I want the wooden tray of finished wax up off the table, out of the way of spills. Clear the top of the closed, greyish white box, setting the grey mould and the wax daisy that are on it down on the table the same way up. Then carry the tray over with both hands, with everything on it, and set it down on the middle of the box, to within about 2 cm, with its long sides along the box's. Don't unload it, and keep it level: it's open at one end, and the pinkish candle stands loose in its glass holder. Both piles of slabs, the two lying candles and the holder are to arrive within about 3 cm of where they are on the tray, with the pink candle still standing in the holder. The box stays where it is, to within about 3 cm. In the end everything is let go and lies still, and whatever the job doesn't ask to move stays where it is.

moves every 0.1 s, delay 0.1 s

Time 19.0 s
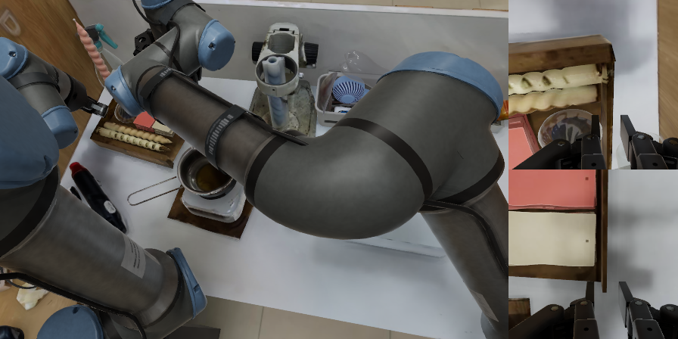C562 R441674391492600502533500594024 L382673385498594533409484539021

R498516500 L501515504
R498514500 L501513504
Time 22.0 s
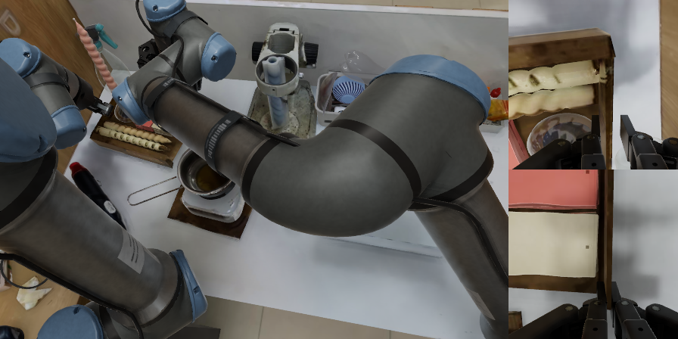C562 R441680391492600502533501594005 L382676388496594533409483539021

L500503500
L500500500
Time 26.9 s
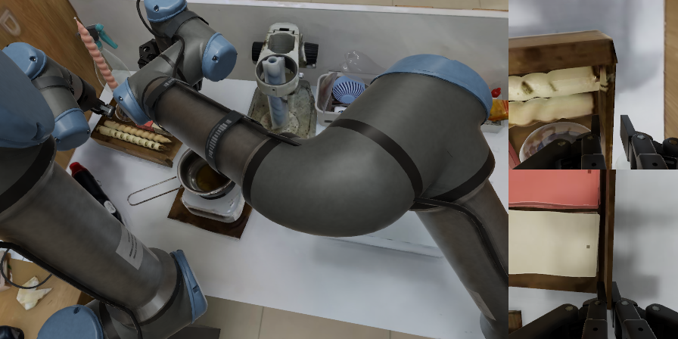C562 R441680391492600502533501594005 L381680389496594533409483539021

L502501500500500500480
L502500499500500500480
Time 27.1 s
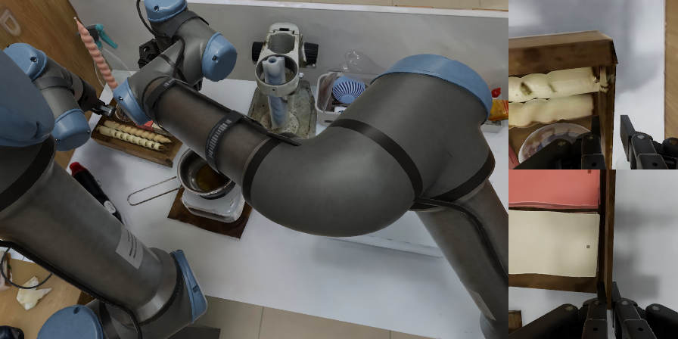C562 R441680391492600502533501594005 L381680390496594533409482539016

R500500500 L500500500500500500489
L500500500500500500489
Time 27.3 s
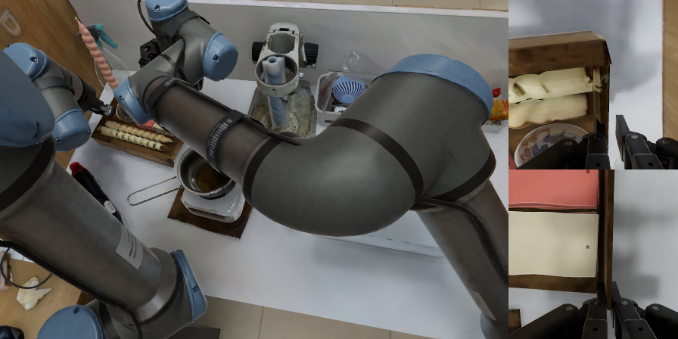C562 R442680391492600502533501594005 L381680390496594533409482538012

L500500500500500500488
hold
R500498500 L500498500
R500496500499500501495 L500496500
R501491499498500501495 L501491499
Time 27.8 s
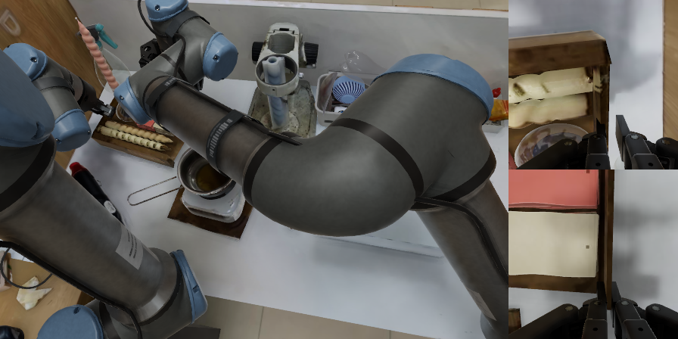C562 R442680391492600502533501594005 L381680389496594533409482538012

R502486499 L502486500
R502484499 L502484500
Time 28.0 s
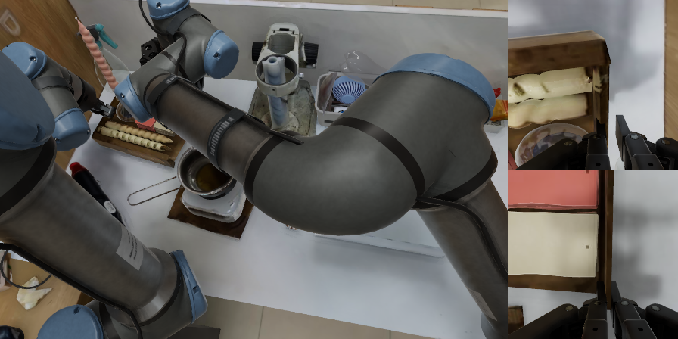C562 R442679390491600500533503594005 L382679389496594533409483539012

R503483499 L503485500
R501488500 L501490500
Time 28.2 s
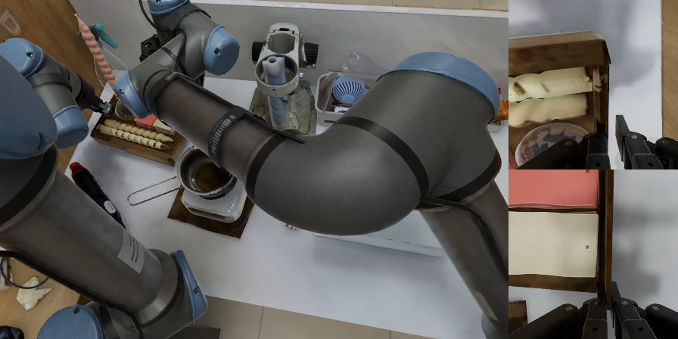C562 R443677390491600500533503594005 L382676389496594533409483539012

R500492501 L500494501
R499495501 L499497501
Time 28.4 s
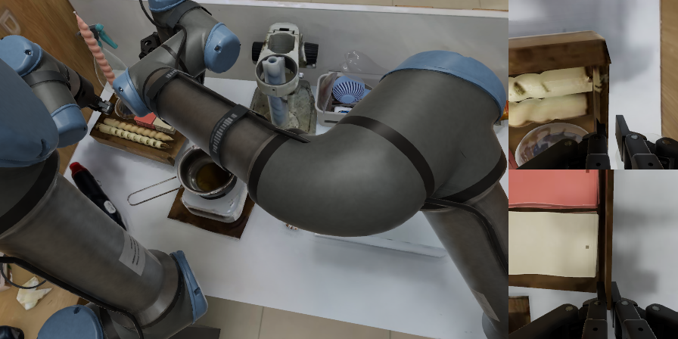C562 R443676390491600500533503594005 L383675388496594533409483538012

R499495501 L499498501
R499495501 L499498501
R499495501 L499498501
R499495501 L499498501
R499495501 L499498501
R499489502 L499493501
R499482502 L499487501
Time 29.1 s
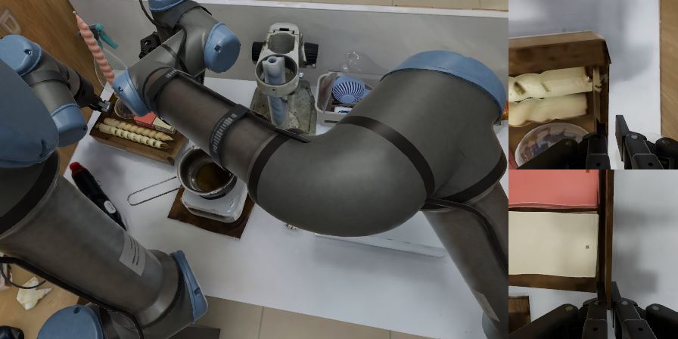C562 R443675390491600500533503594005 L383675388496594533409483538012

R500468501 L500474500
R502460499 L502465499
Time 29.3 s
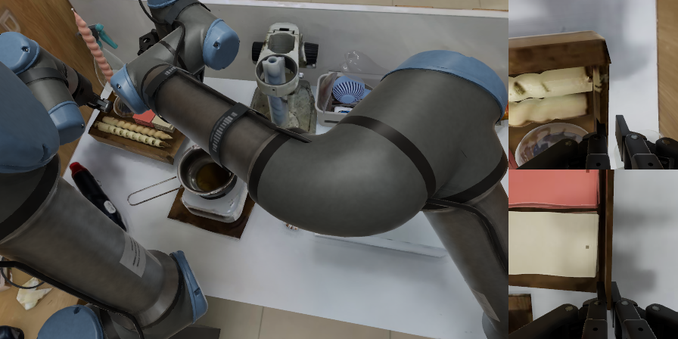C562 R443673390492600500533503594005 L383672388496594533409483538012

R506446496 L506451495
R510439494 L510443492
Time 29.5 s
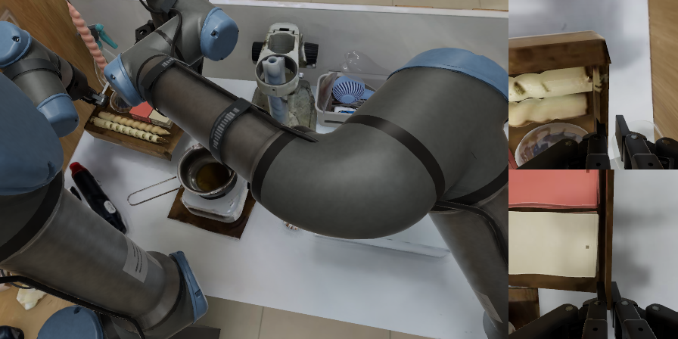C562 R444666389492600500533503594005 L384666388496594533409483539012

R516433489500499501495 L516437485500499501490
R520434485 L520438481500498500490
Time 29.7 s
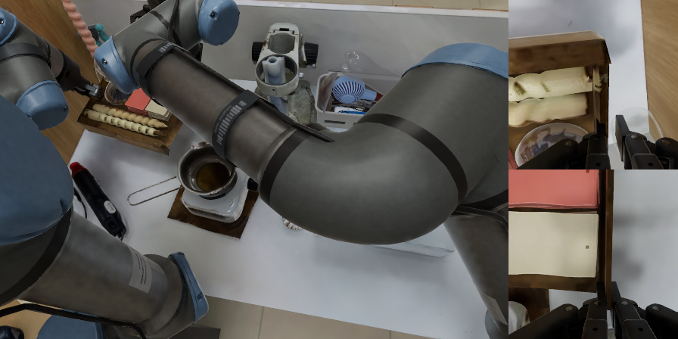C562 R446656388492600499533503594005 L386655386496594533409483538012

R528439478500498501495 L528444474
R532445474 L533449470501498500490
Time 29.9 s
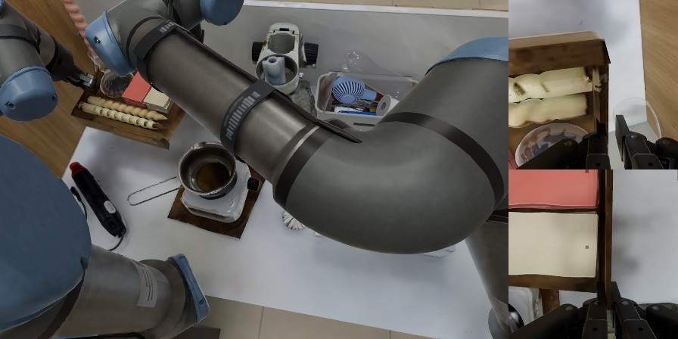C562 R450645384491600499532504595005 L390644382496594533409483537012

R540457468501497501495 L540460463500498499490
R543465464 L543469459
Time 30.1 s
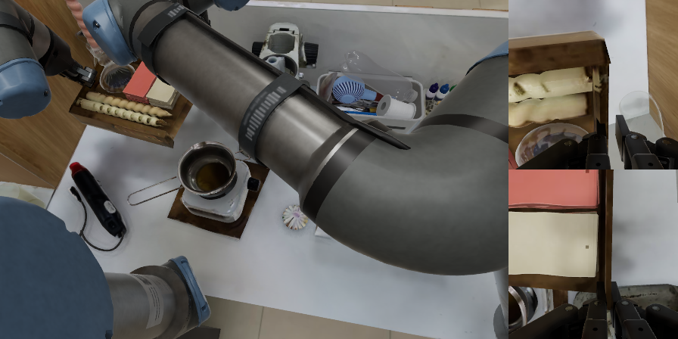C562 R456636379491600499531504595006 L396635376495594533408483536012

R548477461501497500495 L548481455499498497490
R549482460 L549487454499497498490
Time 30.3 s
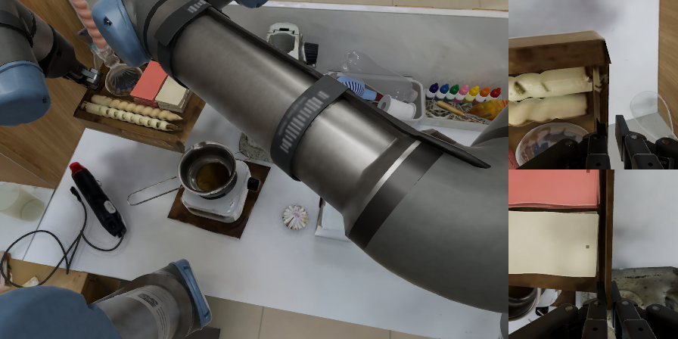C562 R464631372491600499529504596005 L404630369496595532408484535012

R551490461501497500495 L552494455499497497490
R553492463 L553496457499497497490
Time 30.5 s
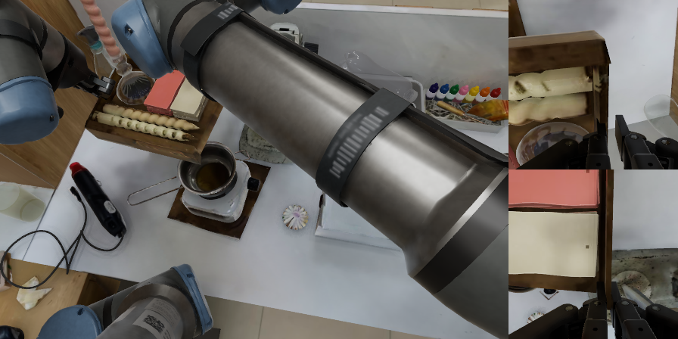C562 R473629365492600499528504596005 L413628360497595532407486534011

R555496467501497501495 L556500460499498496490
R556497468 L557501462499497496490
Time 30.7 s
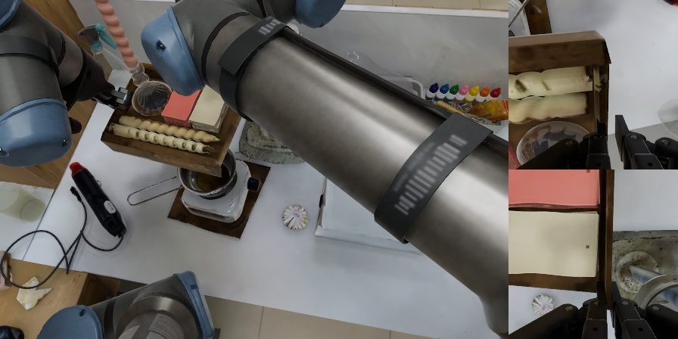C562 R483628358492600499527503596005 L423628352499595531406489532011

R558501472501497501495 L559504466499498496490
R560502474 L560506468499497497490
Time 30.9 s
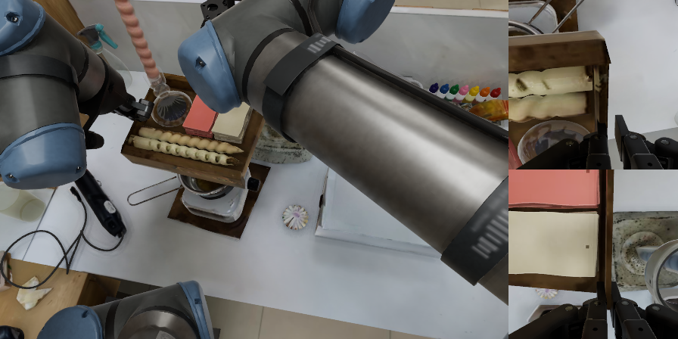C562 R493628352492600499525503597005 L433628346501595530405491531011

R561505479500497501495 L562509472499498498490
R562506481 L562510475500498499491
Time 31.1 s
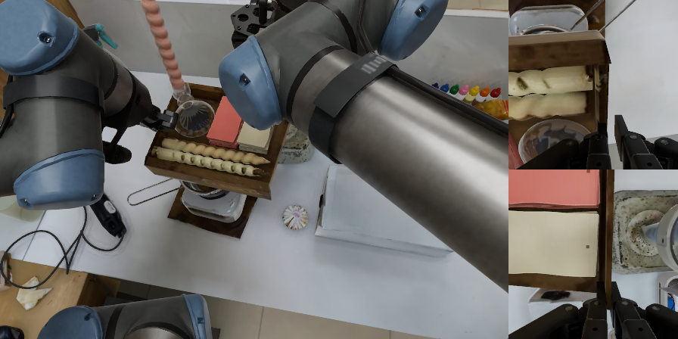C562 R504630347491600499524504597006 L445629340503595530405493530010

R562508485501497501495 L563512479500498499491
R563510486 L563513481
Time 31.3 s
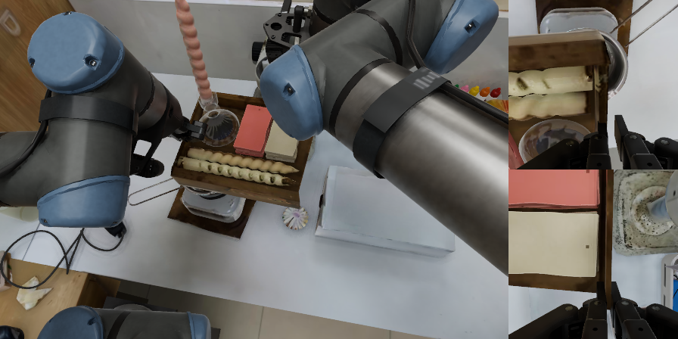C562 R516631343491600498522504597006 L456631335503595530404494529010

R563511489501498500495 L564515483499498500491
R563512490 L564515485500498501491
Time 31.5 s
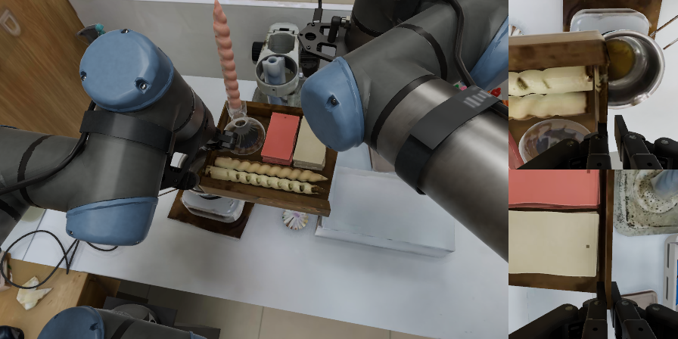C562 R527634340491600498521504598005 L468634332503596529404495527010

R563514491501498500495 L564517487
R563515491 L564518488
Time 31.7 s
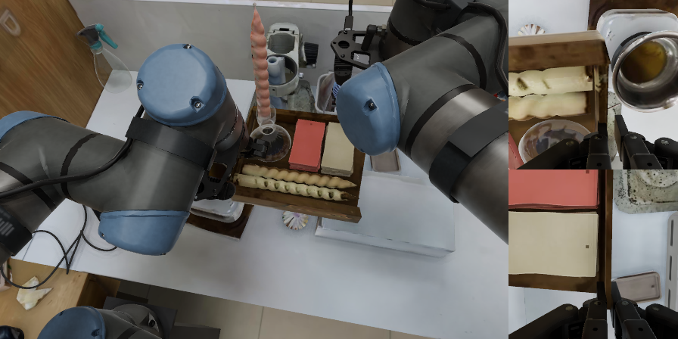C562 R539636338491600498520504598005 L479637329502596529404494526010

R563517491 L564519489
R563517491 L564520489500499500491
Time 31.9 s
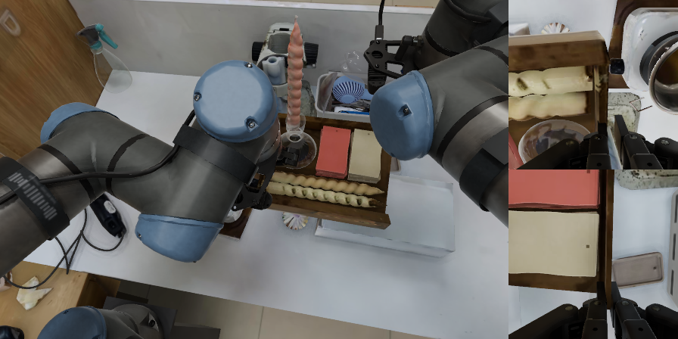C562 R550640336491600498519504598005 L491640326502596530404494526010

R558520491 L559522489
R554521492 L554523490
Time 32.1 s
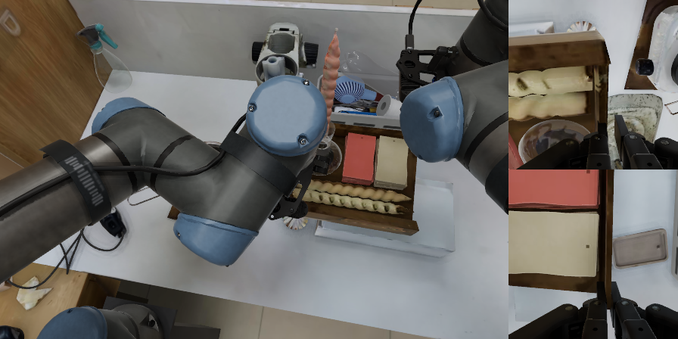C562 R562644334491600498519504598005 L502644324502596529403494525010

R541523494 L541525493
R532524496 L532527495
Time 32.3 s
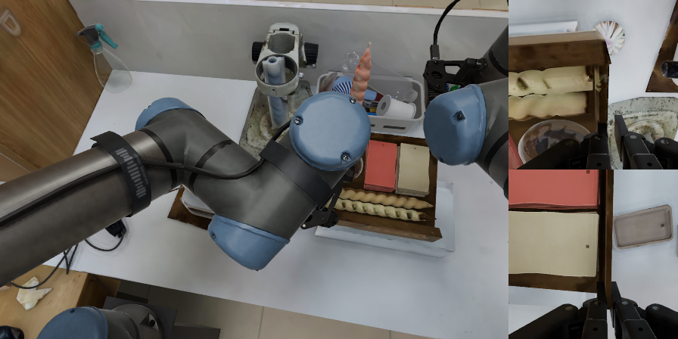C562 R571648332491600498519504598005 L512648322502596530403494525010

R521527498 L521529496
R517528498 L518529497
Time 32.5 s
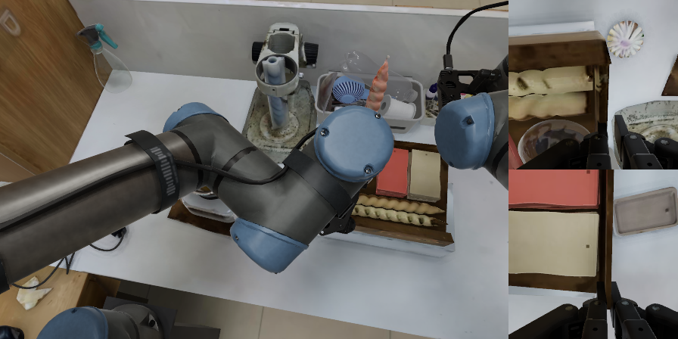C562 R577653331491600498519503598006 L517653321502596530403494525010

R510521500 L510522498
R505514500 L506516499
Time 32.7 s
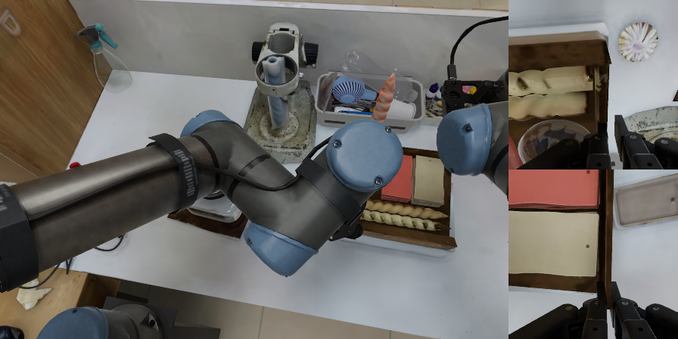C562 R580658331491600498519503598005 L520658321502596529403494525010

R501508501 L501509499
R500507501 L501508499
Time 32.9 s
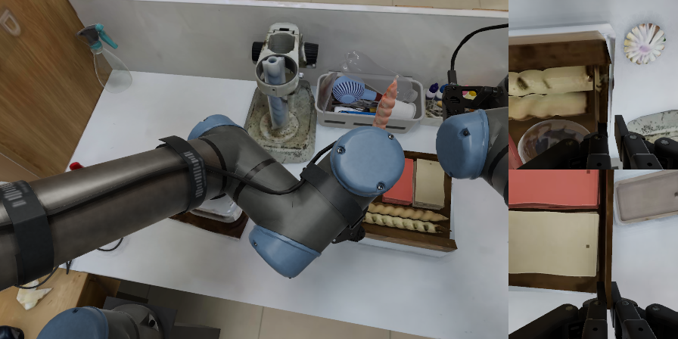C562 R581660331491600498519503598005 L521660321502596530403494525010

R500503501 L500504500
L500502500
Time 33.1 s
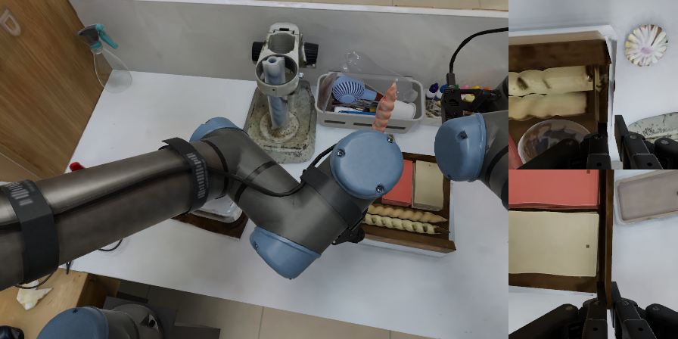C562 R581661330491600498519503598005 L521662321502596530403494525010

R499499501
R499499501
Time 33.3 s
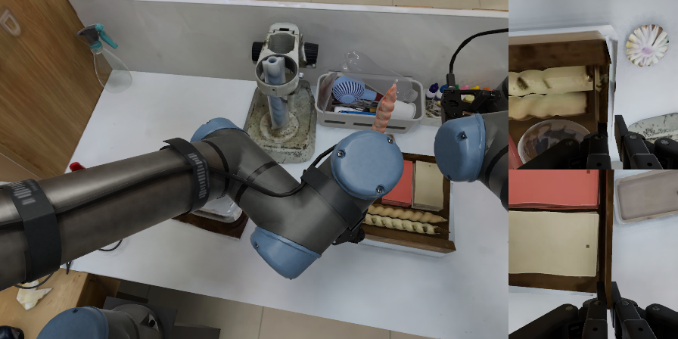C562 R581662330491600498519503598005 L521662321502596530403494525010

R499499501
R499498502
R499498502
R500498502
R500500501500499500514 L500501500500500500514
R500501501500499500514 L500502500500500500513
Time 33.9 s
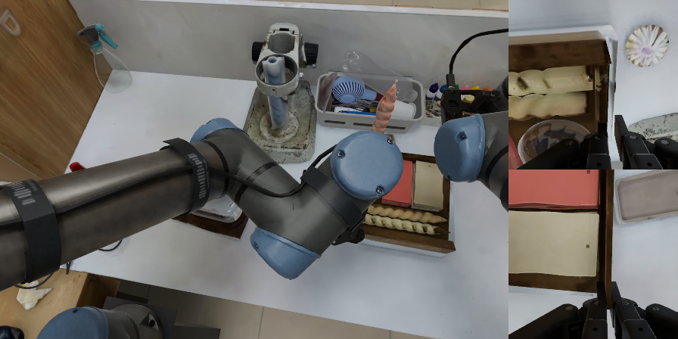C562 R581662330491600498519503598005 L521662321502596530403494525010

R500501501500500500514 L500502500500500500513
R500500502 L500501500500500500505
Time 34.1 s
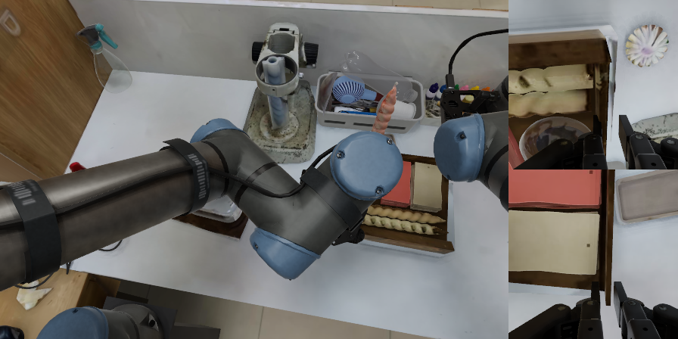C562 R581662330491600498519504598017 L521662321502595530403494525021

R500499501
hold
